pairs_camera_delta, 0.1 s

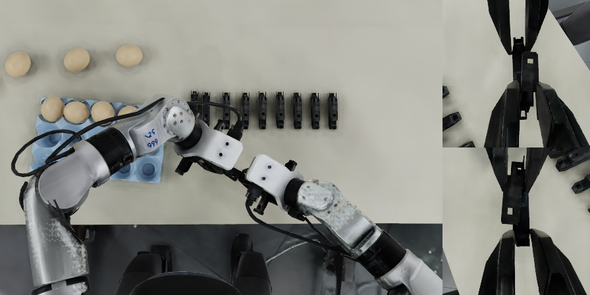R 45 55 817, -69 -20 70, 46 -86 21, 13. L 1 35 802, 51 48 72, -49 85 -22, 14. Camera 864, 6 -17 -98

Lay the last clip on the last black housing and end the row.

R: position x=+5 y=-3 z=+2 rotation rx=+0.5 ry=+1.0 rz=+0.8 grip=-13 | L: position x=+2 y=+4 z=-2 rotation rx=-0.8 ry=+0.6 rz=+1.0 grip=-2
